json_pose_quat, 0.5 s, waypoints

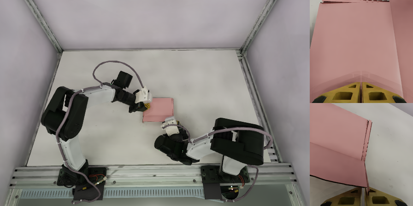R 231 -106 42, 93 -6 -36, 11 -90 42, 0. L 311 24 56, -4 -76 -65, -100 4 2, 0. Camera -112 -5 852, 49 -1 -87, -2 -100 0
{"right": {"position": [0.231, -0.106, 0.042], "rotation": [0.147, 0.808, 0.166, 0.546], "gripper": 0.000}, "left": {"position": [0.311, 0.024, 0.056], "rotation": [0.307, 0.632, -0.653, 0.284], "gripper": 0.000}}

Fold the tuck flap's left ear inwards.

{"right": {"position": [0.231, -0.094, 0.038], "rotation": [0.046, 0.827, 0.030, 0.560]}}
